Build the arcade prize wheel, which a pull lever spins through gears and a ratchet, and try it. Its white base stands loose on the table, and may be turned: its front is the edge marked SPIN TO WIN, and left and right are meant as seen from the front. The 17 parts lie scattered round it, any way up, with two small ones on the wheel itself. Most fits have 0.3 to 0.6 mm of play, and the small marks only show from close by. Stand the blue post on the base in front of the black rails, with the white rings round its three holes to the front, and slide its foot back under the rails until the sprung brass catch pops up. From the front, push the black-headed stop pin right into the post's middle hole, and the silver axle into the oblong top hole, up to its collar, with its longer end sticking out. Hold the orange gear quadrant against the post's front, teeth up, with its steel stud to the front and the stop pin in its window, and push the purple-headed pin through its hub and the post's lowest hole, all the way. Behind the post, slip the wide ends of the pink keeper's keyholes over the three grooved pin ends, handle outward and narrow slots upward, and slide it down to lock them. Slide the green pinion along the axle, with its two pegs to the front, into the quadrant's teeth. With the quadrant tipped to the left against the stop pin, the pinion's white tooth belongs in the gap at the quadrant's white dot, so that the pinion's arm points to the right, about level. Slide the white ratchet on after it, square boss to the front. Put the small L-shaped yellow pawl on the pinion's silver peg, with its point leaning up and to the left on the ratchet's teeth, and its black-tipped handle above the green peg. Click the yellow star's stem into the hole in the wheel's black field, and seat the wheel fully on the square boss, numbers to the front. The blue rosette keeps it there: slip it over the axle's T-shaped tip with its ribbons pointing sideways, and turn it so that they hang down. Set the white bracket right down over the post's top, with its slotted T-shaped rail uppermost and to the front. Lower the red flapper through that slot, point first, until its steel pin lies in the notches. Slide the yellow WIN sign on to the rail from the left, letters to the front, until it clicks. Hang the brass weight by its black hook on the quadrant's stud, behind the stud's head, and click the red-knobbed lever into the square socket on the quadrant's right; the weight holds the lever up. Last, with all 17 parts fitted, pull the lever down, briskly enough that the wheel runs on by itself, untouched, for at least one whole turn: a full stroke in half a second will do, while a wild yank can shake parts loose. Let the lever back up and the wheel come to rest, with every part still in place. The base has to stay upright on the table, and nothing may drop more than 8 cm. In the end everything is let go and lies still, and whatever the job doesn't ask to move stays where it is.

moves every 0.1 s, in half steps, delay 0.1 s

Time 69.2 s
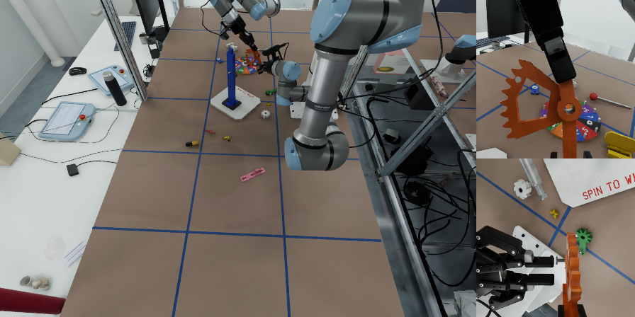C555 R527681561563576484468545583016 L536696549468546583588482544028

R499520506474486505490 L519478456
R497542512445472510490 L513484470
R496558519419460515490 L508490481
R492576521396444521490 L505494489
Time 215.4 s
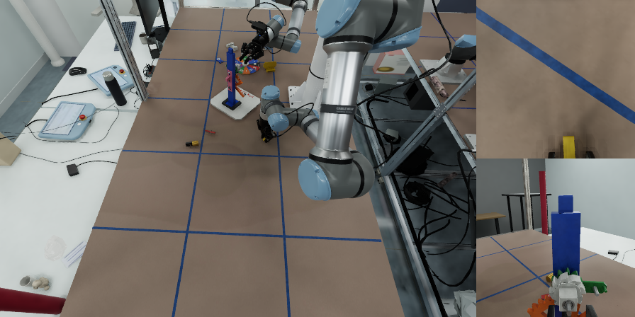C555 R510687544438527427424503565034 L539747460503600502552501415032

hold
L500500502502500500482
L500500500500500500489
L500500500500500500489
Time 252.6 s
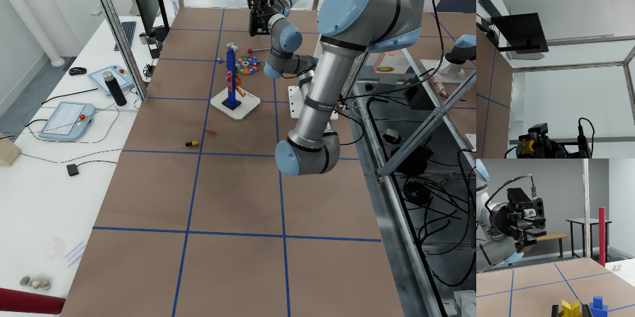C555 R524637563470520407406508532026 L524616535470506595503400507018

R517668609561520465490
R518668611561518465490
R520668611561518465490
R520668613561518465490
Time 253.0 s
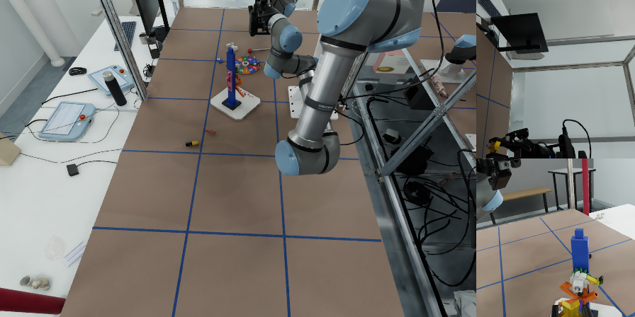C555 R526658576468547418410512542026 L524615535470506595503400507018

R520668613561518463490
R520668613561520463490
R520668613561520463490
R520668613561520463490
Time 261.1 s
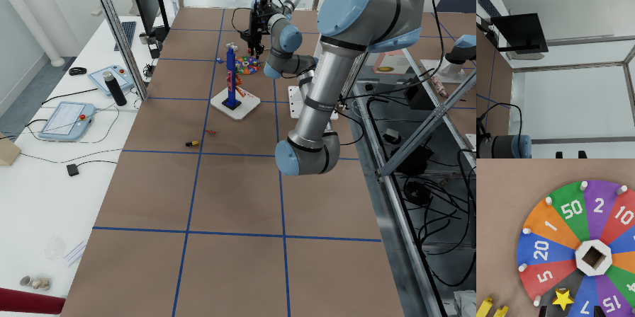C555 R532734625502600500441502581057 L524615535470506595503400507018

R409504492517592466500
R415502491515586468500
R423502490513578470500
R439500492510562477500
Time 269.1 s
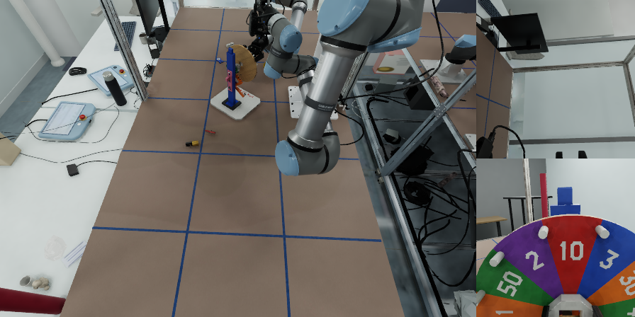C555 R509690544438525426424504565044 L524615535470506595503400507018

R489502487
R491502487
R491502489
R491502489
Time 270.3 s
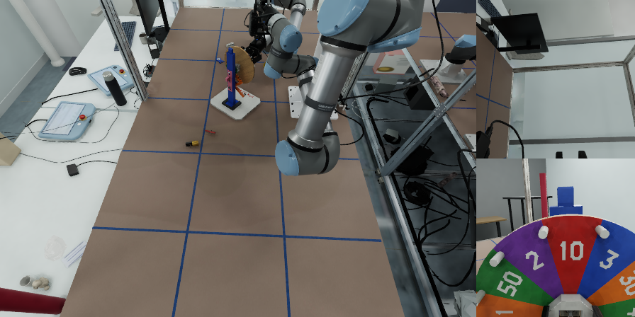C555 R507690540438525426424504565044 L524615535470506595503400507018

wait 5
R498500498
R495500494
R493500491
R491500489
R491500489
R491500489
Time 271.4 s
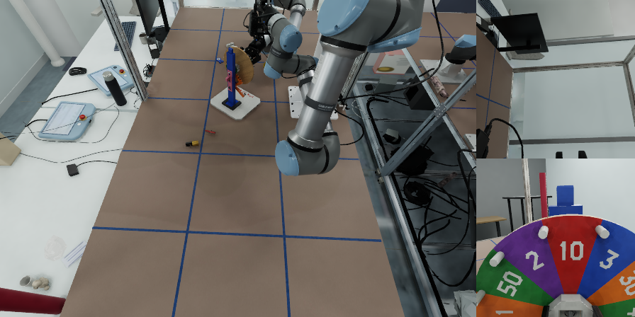C555 R505690539438525426424504565044 L524615535470506595503400507018

R491500489
R491500487
R493500491
R495500492
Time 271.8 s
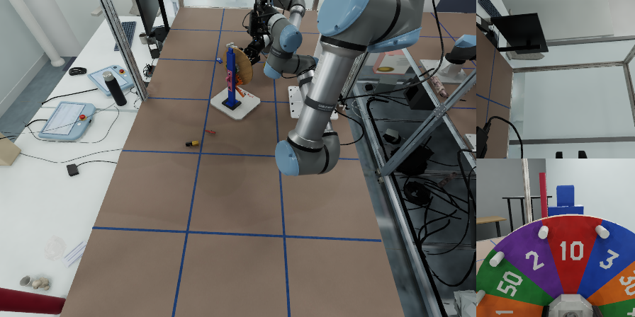C555 R504690538438525426424504565044 L524615535470506595503400507018

R498500496
hold
hold
hold
R500502500500500500514
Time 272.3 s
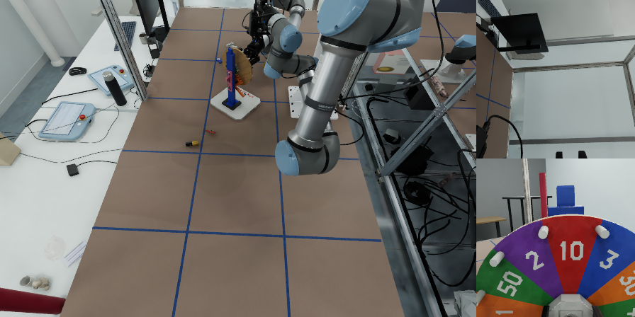C555 R504690537438525426424504565044 L524615535470506595503400507018

R500502500500500500513
R500502500500500500513
R500500500500500500513
R500500502500500500513
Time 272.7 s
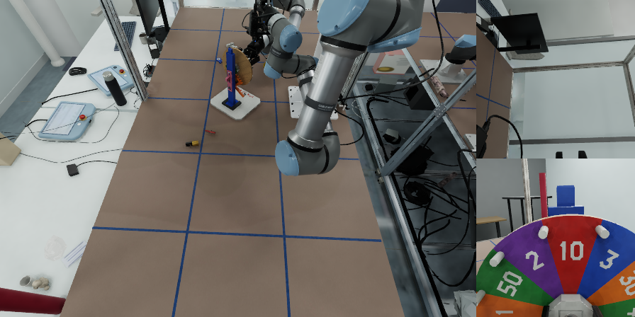C555 R504690537438525426424504565051 L524615535470506595503400507018

hold
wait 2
R511494513
R521490524
R532486539
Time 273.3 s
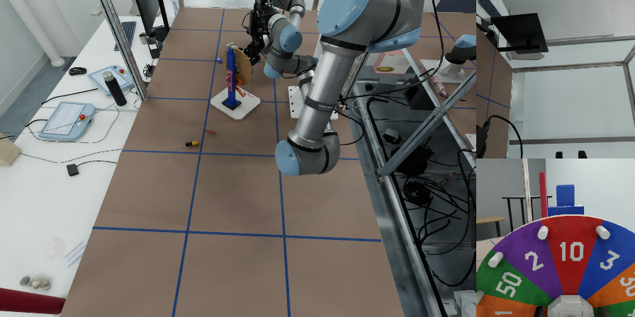C555 R504690538438525426424504565057 L524615535470506595503400507018

R541484548
R541486546
R536486540
R525490528
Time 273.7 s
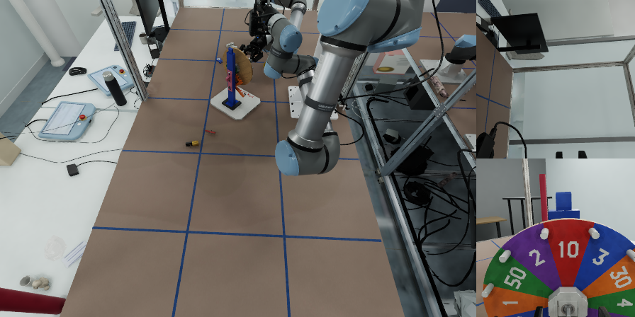C555 R508688543438525426424504565057 L524615535470506595503400507018

R516494516
R509498509
R506500503
hold
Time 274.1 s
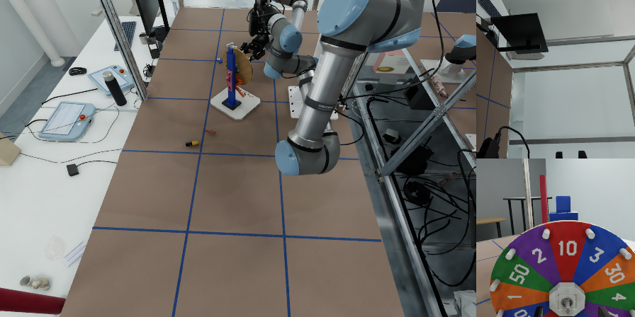C555 R510687545438524426424504565057 L524615535470506595503400507018

hold
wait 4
R493508511501500494500
R487516526505502489500
R475532553510506477500
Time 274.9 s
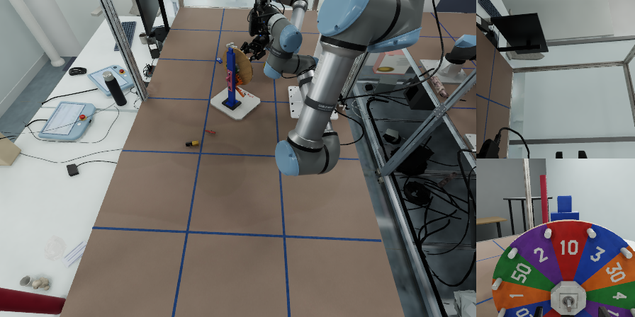C555 R511687546438525426424504565057 L524615535470506595503400507018

R466542580515510466500
R457556603519516454500
R450564620520520444500
R446572632522528437500
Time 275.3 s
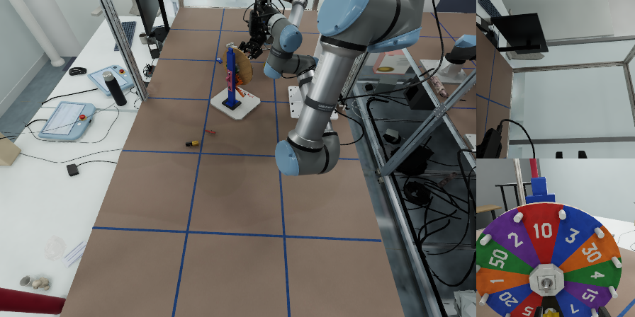C555 R507692553440536429427510568057 L524615535470506595503400507018

R444574639521536433500
R443576645521544431500
R443576647521550429500
R443576647519556430500
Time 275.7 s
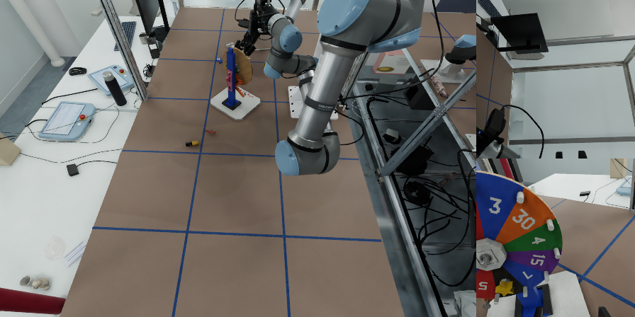C555 R500701569444558441441522578057 L524615535470506595503400507018

R443576647517562430500
R443574647515570430500
R445574647515576432500
R445572645513582432500
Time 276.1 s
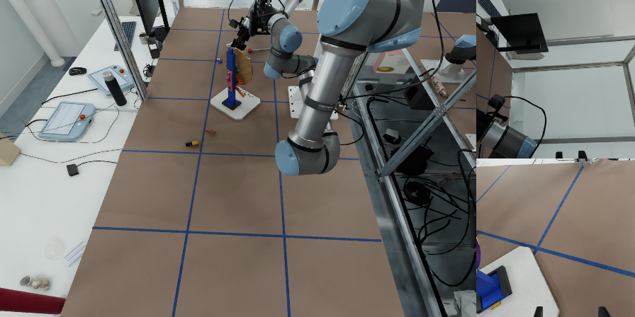C555 R494711586452578459469529591057 L524615535470506595503400507018

R445574647513586434500
R445574645511592436500
R445572645509596437500
R447572642510600441500
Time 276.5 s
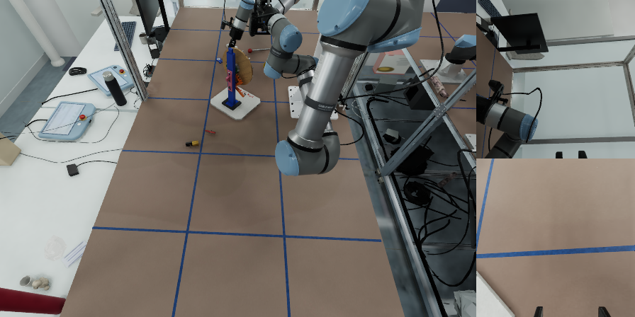C555 R487720603465591479510526596057 L524615535470506595503400507018

R446570640508602441500
R450564632508598447500
R454560621507594451500
R461550605506582459500
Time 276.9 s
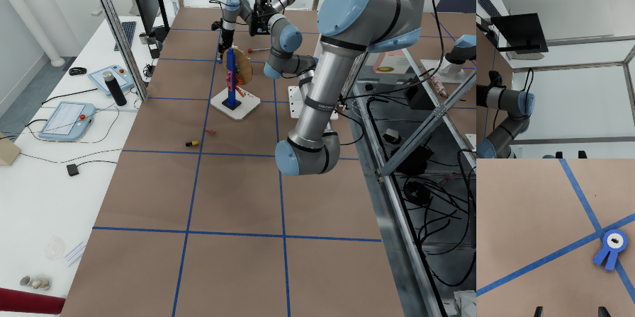C555 R481729620483598493553515584057 L524615535470506595503400507018

R465542590507572467500
R473532569505556475500
R479524552504544481500
R487514533503528488500
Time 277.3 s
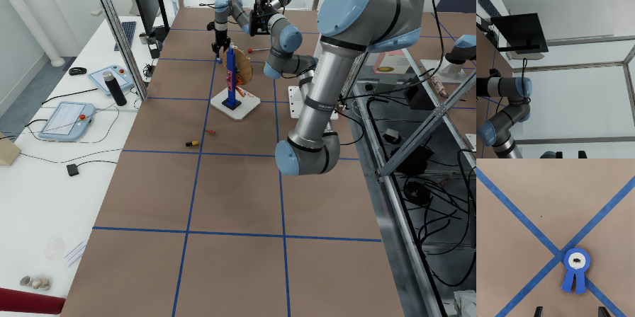C555 R476735631496600499577503564057 L524615535470506595503400507018

R492508521501518492500
R495504513500510496500
R497500508
R498500504
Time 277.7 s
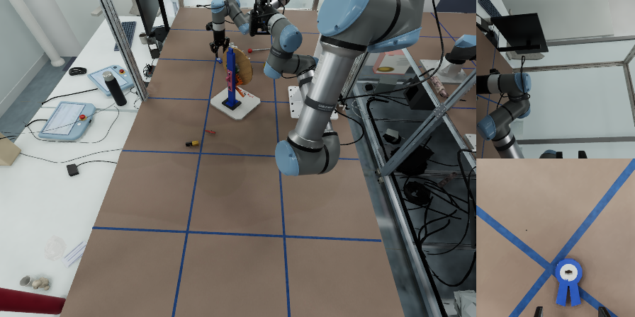C555 R475736634500600500583499556057 L524615535470506595503400507018

hold
hold
hold
hold
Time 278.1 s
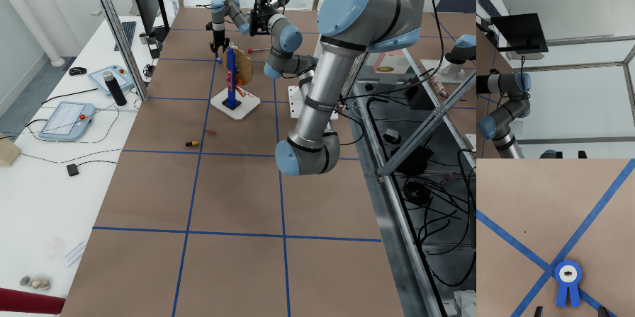C555 R475736634501600500583500556057 L524615535470506595503400507018

hold
R490508515
R481518530
R476528539
R472536541
R477540531
R482544520
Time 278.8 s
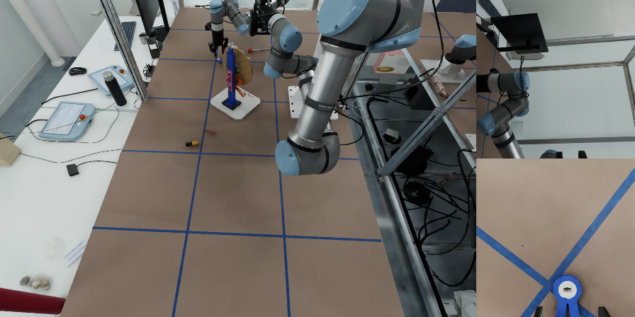C555 R473739638501600500583499555057 L524615535470506595503400507018

R489544511
R494540505
R498536500
R500532498
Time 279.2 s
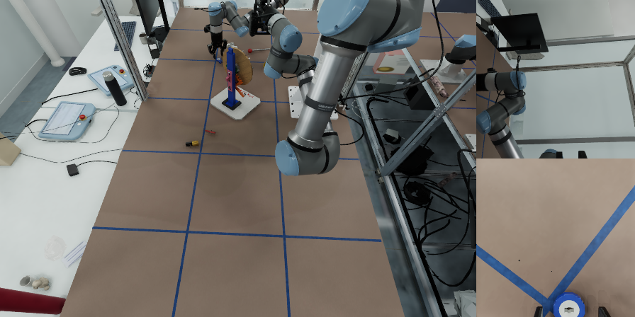C555 R471744641501600500583500555057 L524615535470506595503400507018

R500524496
R502516496
R502510496500500500460
R502504496500500500460
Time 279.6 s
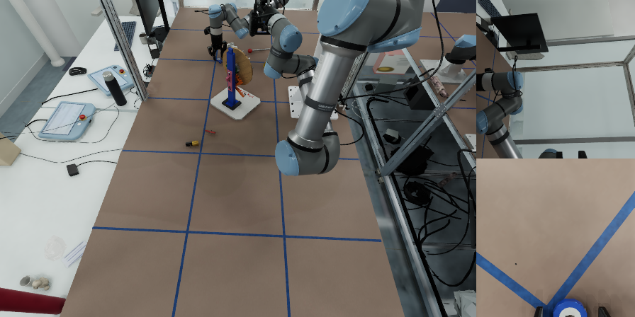C555 R471747641501600500583500555057 L524615535470506595503400507018

R502502496500498500460
R502502496
R502502496502498500460
R502502496502498500468
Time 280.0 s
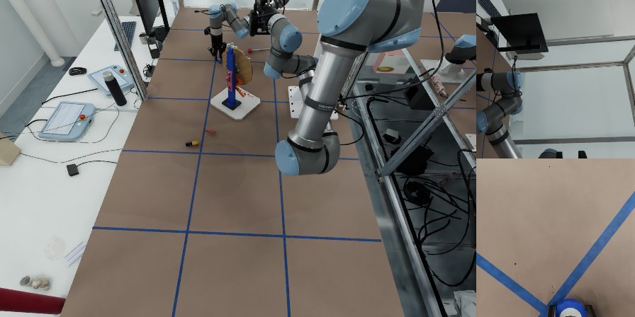C555 R471747641500600500583500555033 L524615535470506595503400507018

R502502498500500500468
R502502498500500500468
hold
hold
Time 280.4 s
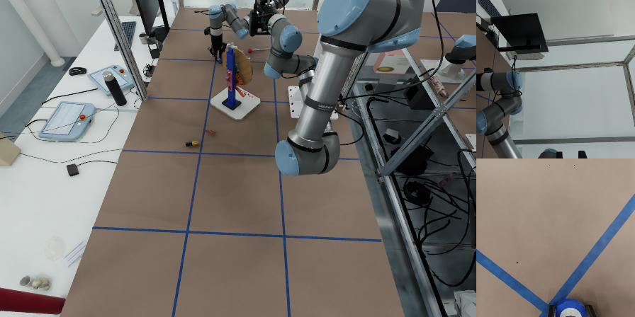C555 R470747640500600500583500556033 L524615535470506595503400507018

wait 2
R502482502
R502462502
R502438500500498502490
R502416498
R510412477497490512490
R520412458496482521490
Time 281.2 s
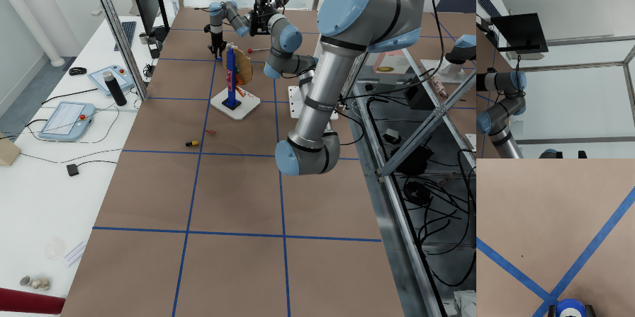C555 R471741639500600500582500557033 L524615535470506595503400507018

R534416426490470535490
R548422398487460548490
R559424375480454556490
R566424362474452561490
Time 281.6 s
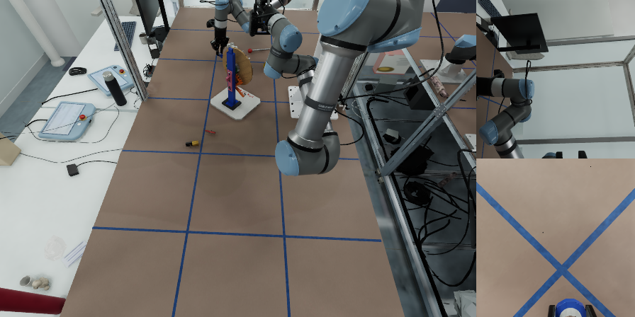C555 R474732632487599496575512565033 L524615535470506595503400507018

R569422354466454562490
R571420350460458562490
R572420348454462561490
R572420348450466560490
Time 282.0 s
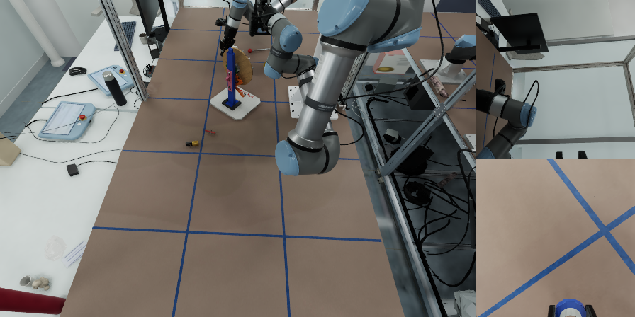C555 R482723614465591480554537575033 L524615535470506595503400507018

R575418349444470556490
R575418349439474553490
R575418351435480549490
R577418353430484546490
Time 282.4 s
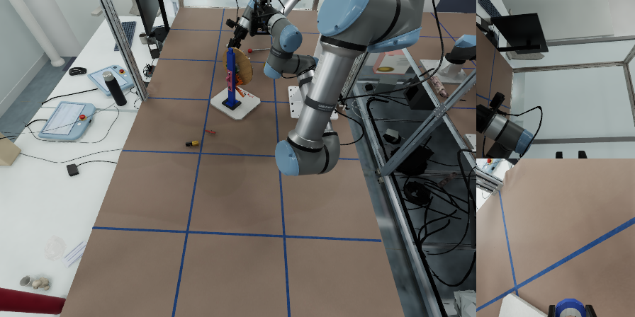C555 R491714595449574455532564570033 L524615535470506595503400507018

R575422355426490540490
R577422355423492534490
R575420355419496529490
R576422357418500523490
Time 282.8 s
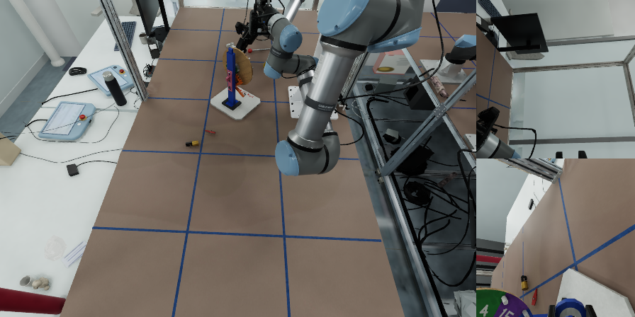C555 R500705577441547434514586548033 L524615535470506595503400507018

R570426366419504515490
R567432374423506510490
R555442392432508505490
R544450405442508502490
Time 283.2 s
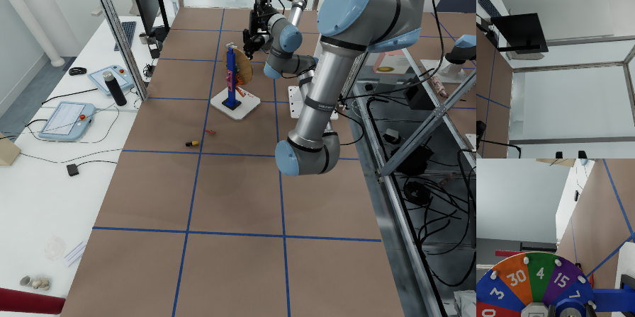C555 R508696560438518423507598517033 L524615535470506595503400507018

R522464419458506500490
R502474427470504499490
R488484441482502498490
R479490452490502499490
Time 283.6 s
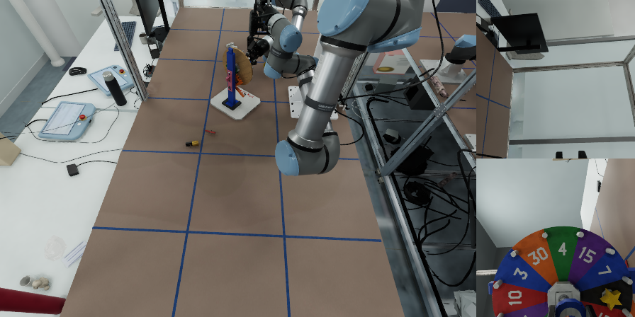C555 R512691549436502423507600497033 L524615535470506595503400507018

R481494468
R484496482
R487496491
R492498497
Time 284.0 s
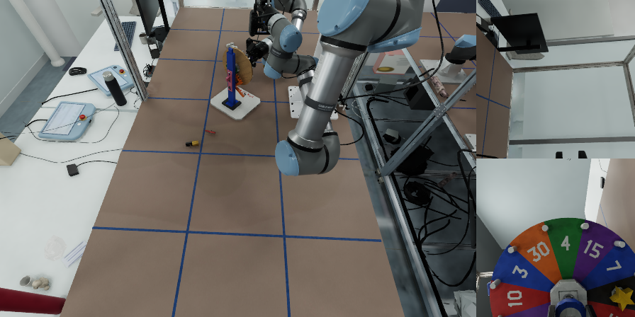C555 R510690544436500423507600494033 L524615535470506595503400507018

R494498501
hold
hold
hold
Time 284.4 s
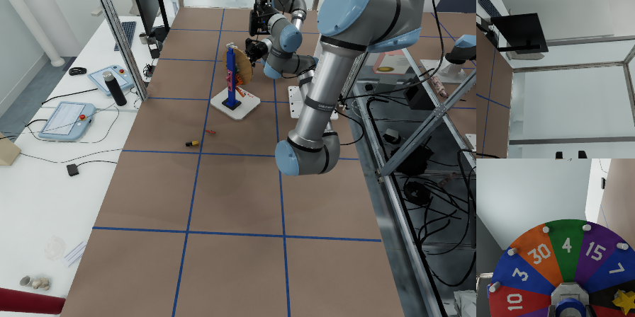C555 R509690544436500423507600494033 L524615535470506595503400507018

hold
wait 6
R500502496500498500490
R497502494498498502490
R495502492
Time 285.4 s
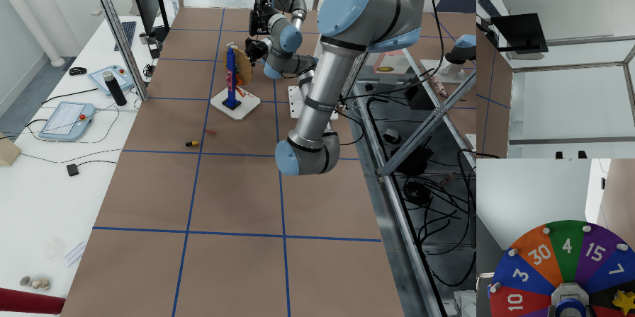C555 R509690544436500423507600494033 L524615535470506595503400507018

R491502491
R489502491
R489500491
R489500491
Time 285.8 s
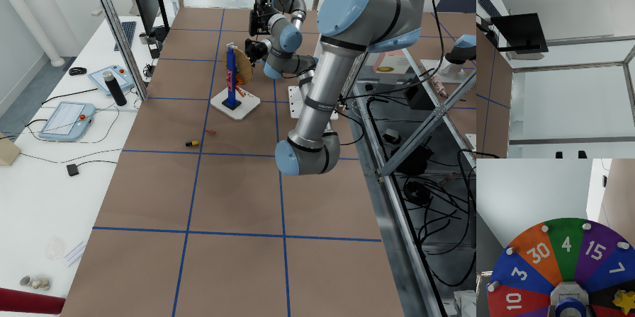C555 R509690543437499423506600493033 L524615535470506595503400507018

R489500493
R489500493
R489500493
R489500493
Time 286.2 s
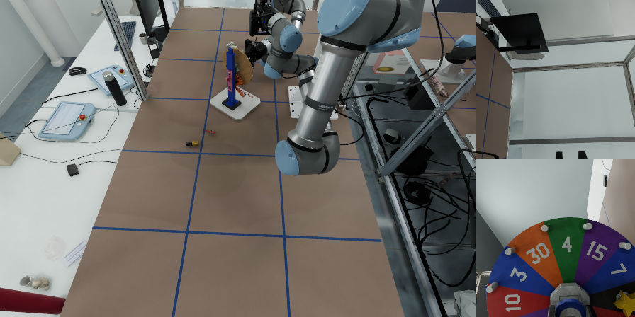C555 R508690542437499423506600493033 L524615535470506595503400507018

R489500491
R489502491
R489502491
R489502491
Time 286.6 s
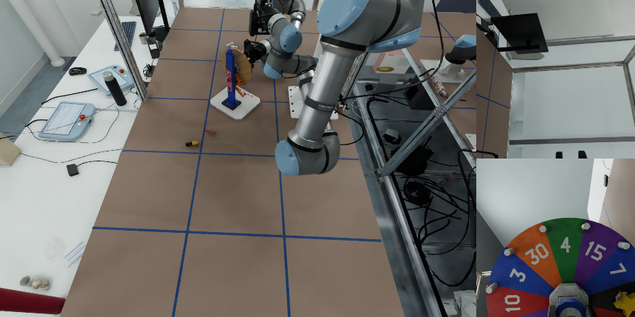C555 R507690541437498423506600493033 L524615535470506595503400507018

R487502491
R489502493
R491502495
R494502497
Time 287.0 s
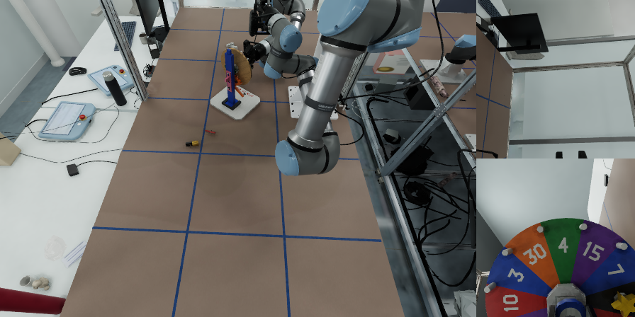C555 R506690540437498423506600493033 L524615535470506595503400507018

R494502497
R496502498
R496502498
R496502498
R496502498
R496502498
R496502498
R496502498
R496500498
R496500498
R498500504
R503500508
R507500511
R509498513
R514498515
R514496515
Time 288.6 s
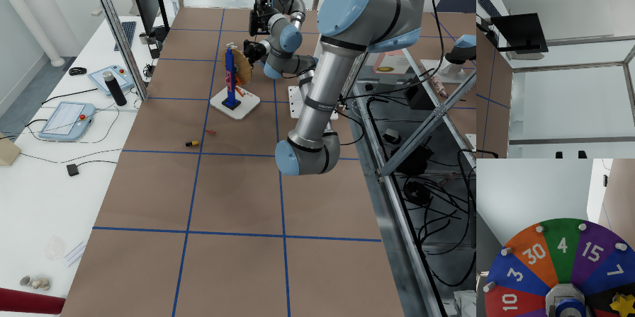C555 R507690541437499423506600493033 L524615535470506595503400507018

R509496511
R505498508
R502500504
hold
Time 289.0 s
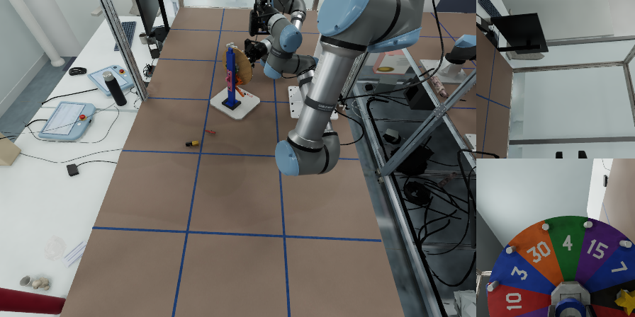C555 R508690542437499423506600493033 L524615535470506595503400507018

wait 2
L504518498506500495500
L508534497509500489500
L515572492520498476500
L523604488526496465500
L531636485535496454500
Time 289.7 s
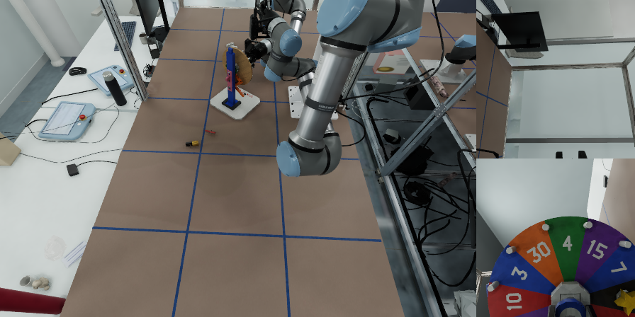C555 R508690543436499423506600493033 L525619534470503595499400503018

L536660480543494445500
L540674478546494439500
L542682476547494435500
L541684474547494435500
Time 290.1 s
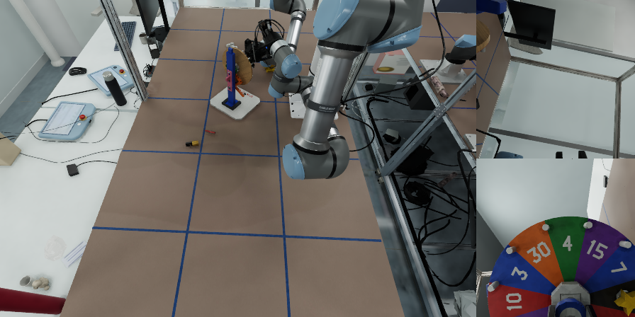C555 R508690543436499423506600493033 L529637533467494594478403487018

L541684474547492435500
L540672476546492439500
L536660478542492441500
L530636481537494450500
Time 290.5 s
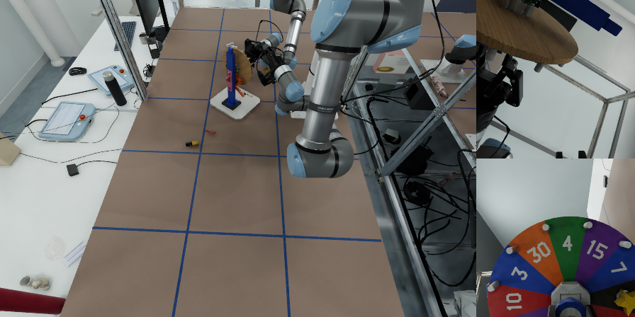C555 R508690543436499423506600493033 L533658530462485591455417468018

L526618483532494456500
L521590488525496467500
L515568490518496476500
L510544495512498485500
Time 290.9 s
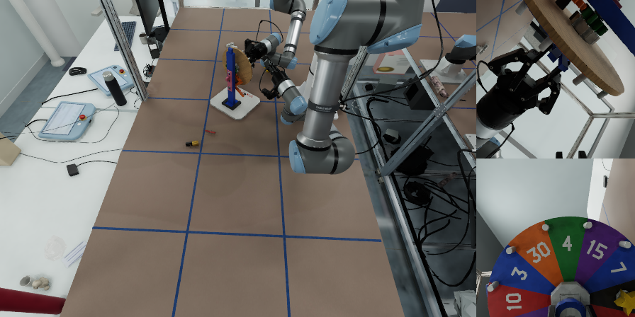C555 R508690543436499423506600493033 L537673528456481588441432456018

L506526497507498489500
L504514500503500494500
L502506500
hold
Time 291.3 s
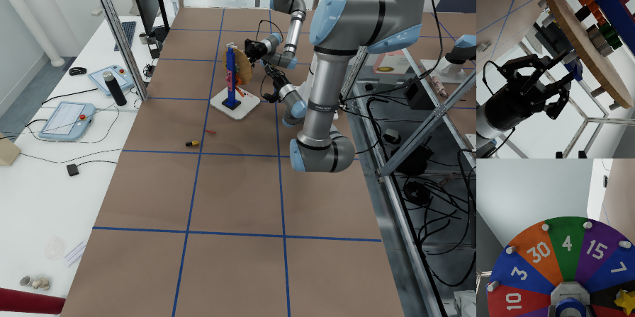C555 R508690543436499423506600493033 L538677527455480587438437453018

hold
hold
R501500506
R501502510500500502490
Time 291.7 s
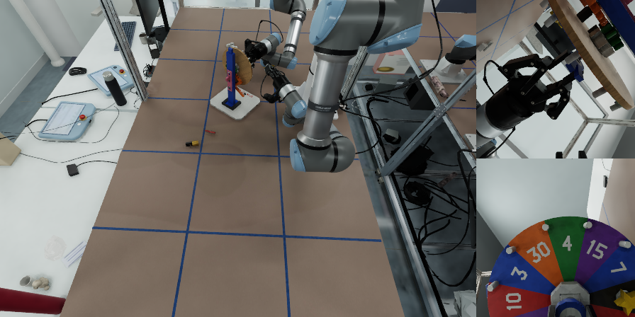C555 R508690543436499423506600493033 L538677527455480587438438453018

R499502510
R499502510
R496504504
R494502501
R492502497
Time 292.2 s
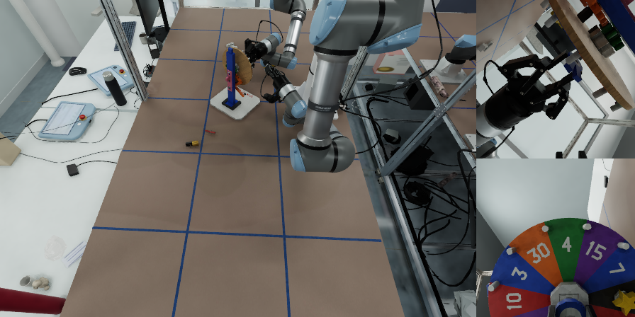C555 R508690543436498423505600493033 L538677527455480587438438453018

R491500495
R491498493
R491498493
R491498493
